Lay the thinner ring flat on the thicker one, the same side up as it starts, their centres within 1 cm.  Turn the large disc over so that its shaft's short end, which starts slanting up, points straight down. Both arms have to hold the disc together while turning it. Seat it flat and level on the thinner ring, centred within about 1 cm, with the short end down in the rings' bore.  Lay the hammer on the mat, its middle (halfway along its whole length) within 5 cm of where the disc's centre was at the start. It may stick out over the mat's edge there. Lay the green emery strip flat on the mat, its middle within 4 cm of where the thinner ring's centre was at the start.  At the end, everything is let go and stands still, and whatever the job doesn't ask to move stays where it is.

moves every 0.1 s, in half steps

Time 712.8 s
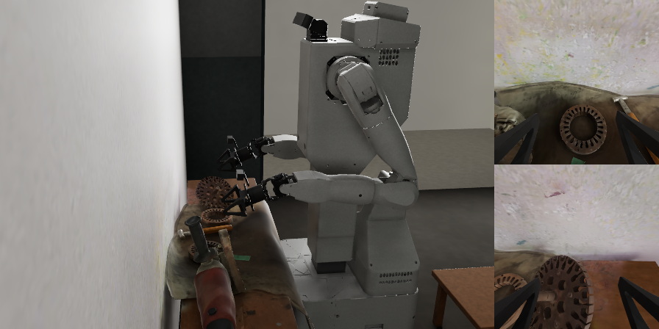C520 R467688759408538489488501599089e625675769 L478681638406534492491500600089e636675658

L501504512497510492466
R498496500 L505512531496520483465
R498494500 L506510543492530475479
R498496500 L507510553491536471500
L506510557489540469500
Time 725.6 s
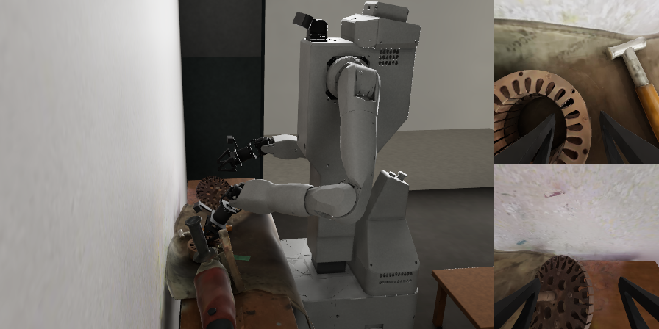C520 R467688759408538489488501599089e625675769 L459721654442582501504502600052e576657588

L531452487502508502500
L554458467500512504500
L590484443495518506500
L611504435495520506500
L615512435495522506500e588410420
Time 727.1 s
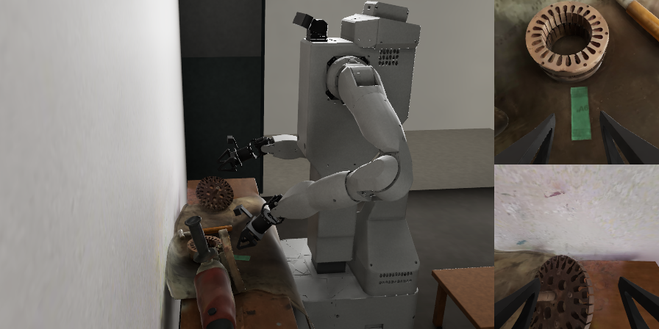C520 R467688759408538489488501599089e625675769 L493718636437576515529505595052e600628563

hold
hold
hold
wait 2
L494522501500496500500
L490540503500494500500
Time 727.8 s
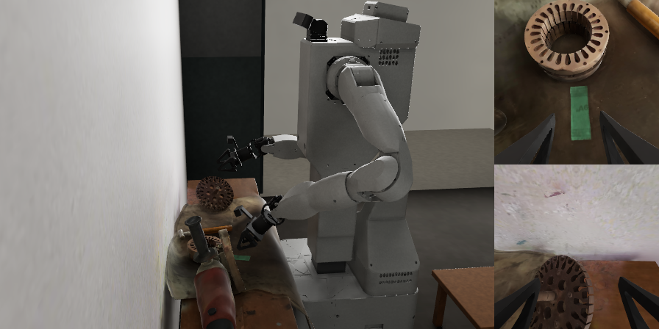C520 R467688759408538489488501599089e625675769 L493720636437576515529505596052e600629564

L487546507502492500500
L489536509502494500500
L490526503
L494522499
L496520498
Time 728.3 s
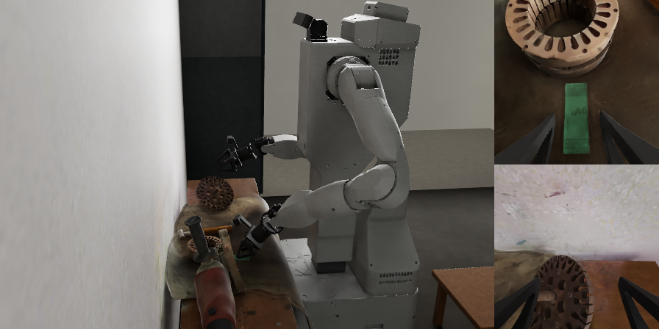C520 R467688759408538489488501599089e625675769 L492728637436576513526505597052e600636568

L494512497
L494510499
L494512499
L494508499
L496508502
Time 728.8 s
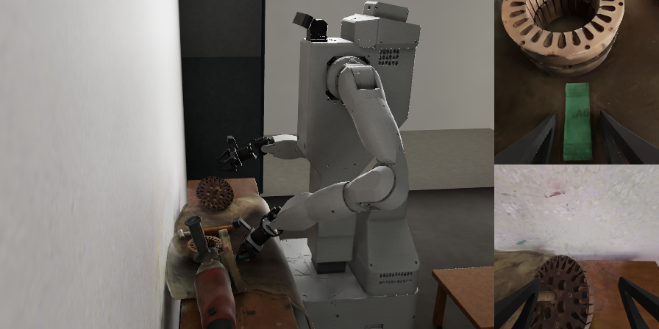C520 R467688759408538489488501599089e625675769 L491730637436575513525505597052e600637568

L498510500
L498512498
L500514498
L502512498
L502512498
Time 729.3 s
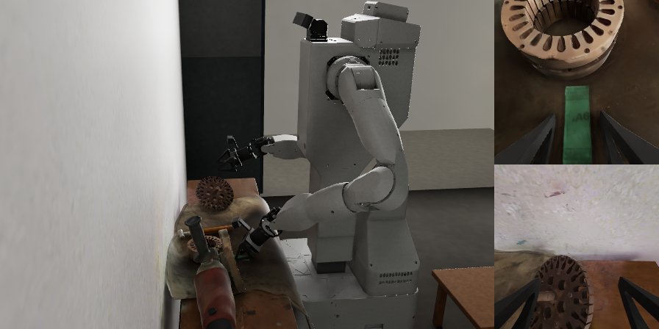C520 R467688759408538489488501599089e625675769 L490730637435575514526505597052e599637569

L502512496
L502512496
L504512498
L504512496
L504512496
L502510496
L502510498
L502508498
L504508496
L504510496
L504510496
L504508498
L504508496
L504508496
L504508498
L504508496500500498495
L504508498500500498495
L504508496498498498492
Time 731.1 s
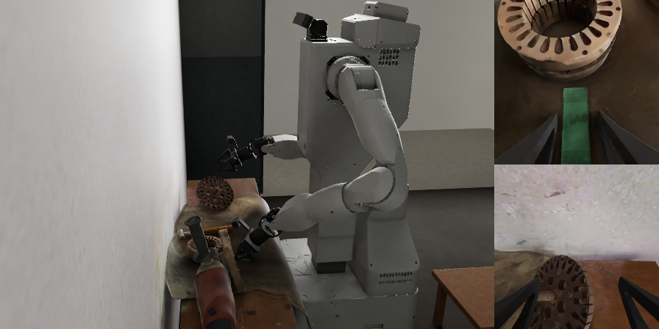C520 R467688759408538489488501599089e625675769 L490730638435574515526504596046e599638569

L505508494498498498492
L503508494498498498492
L503506490498498498492
L503506490498500498492
L503506492498500498492
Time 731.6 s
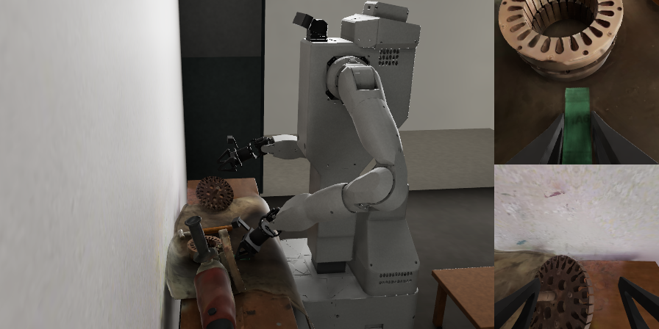C520 R467688759408538489488501599089e625675769 L490730638435574514525504597031e599638569

L505506494498500498492
L505506494498500498492
L505506494498500498495
L504506496500500498495
L509488495500500498506
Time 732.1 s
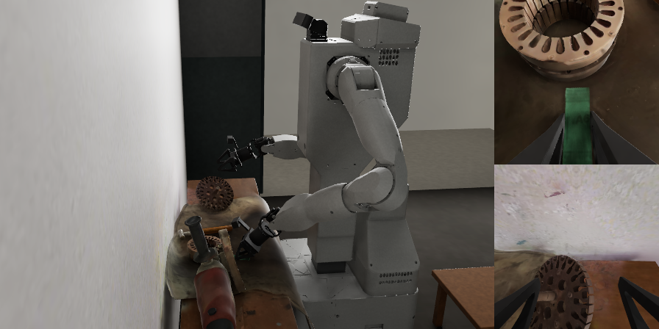C520 R467688759408538489488501599089e625675769 L490730638435575514525504597029e599638569

L511470495
L512460497
L504452498
L498464502
L492476501
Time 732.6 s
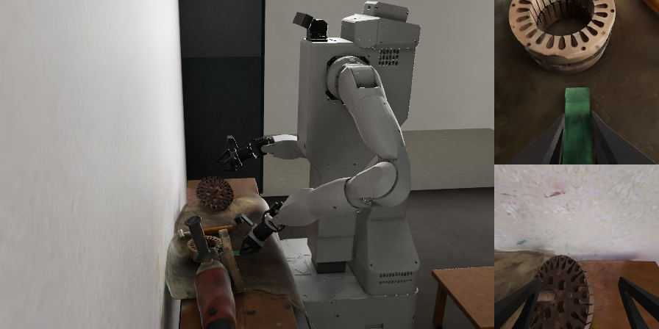C520 R467688759408538489488501599089e625675769 L494726637437577514526504596029e600633566

L492486503
L494488503
L492488503
L494490501
L496492504
L498494502
hold
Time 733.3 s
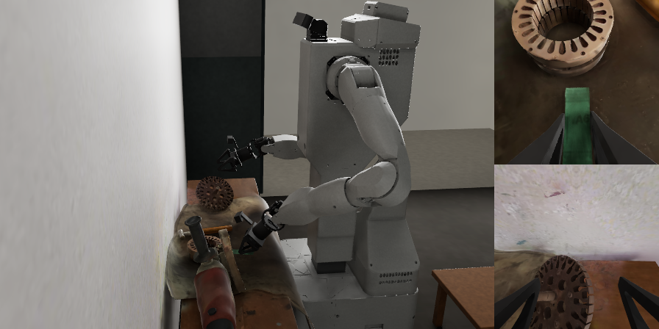C520 R467688759408538489488501599089e625675769 L493725637437576514526504597029e600633566

L500474504
L499450506
L491446531500504502500
L483458551
L483474549
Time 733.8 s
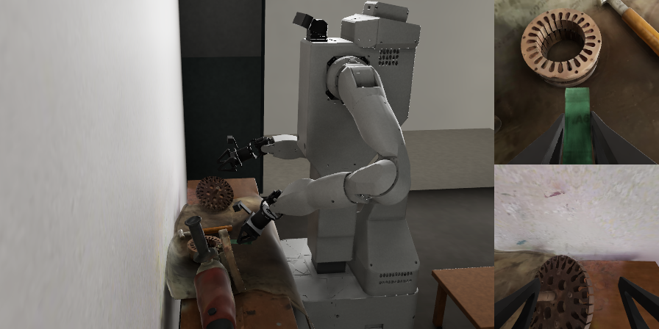C520 R467688759408538489488501599089e625675769 L491715642436576513526505596029e599633566

L480488562506504503500
L477500566
L473504572
L480502558
L478502556504502502500e492550539
